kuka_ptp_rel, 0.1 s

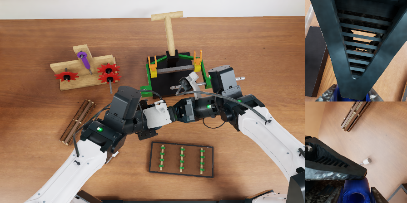R joints 20 88 54 -22 -58 19, 271 4 171, -1 89 -45, 34 -42 -84, 22. L joints -28 71 46 -20 23 40, 267 25 165, 37 -66 -65, -93 -29 -24, 22. Camera 25 41 881, 37 2 -93, 0 -100 -2

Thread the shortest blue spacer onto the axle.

R: GRIP(13.3)
L: GRIP(14.4)
